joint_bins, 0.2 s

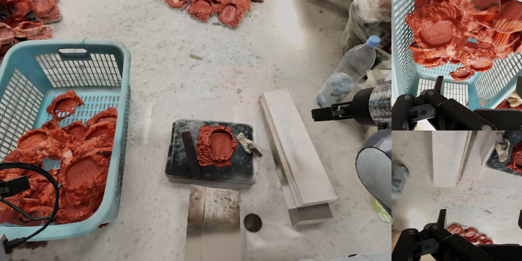R joints -4 -62 -9 -160 -3 127 -8, 354 -369 395, 50 1 -87, 3 100 3, 88. L joints 3 -63 9 -160 5 126 5, 348 371 392, 49 0 -87, -1 100 0, 88. Camera 84 26 954, 47 -11 -88, -24 -97 0

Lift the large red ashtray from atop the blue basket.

128 128 128 128 128 128 128 255 126 137 129 132 130 130 132 139
